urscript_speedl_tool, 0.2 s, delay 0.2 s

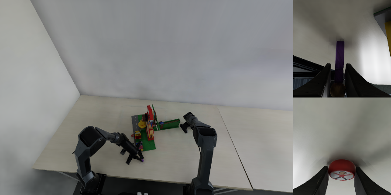R 431 889 523, 46 86 20, -41 1 91, 33. L -9 866 250, 61 70 -36, 51 0 86, 18. Camera 906, 2 72 69, 100 -3 0

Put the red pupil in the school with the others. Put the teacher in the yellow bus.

speedl(in_tool([0.000, 0.000, 0.000, 0.00, 0.00, 0.00]), a=5) # right
rq_move(255) # right
speedl(in_tool([-0.001, -0.004, 0.006, 0.02, 0.00, 0.00]), a=5) # left
rq_move(212) # left
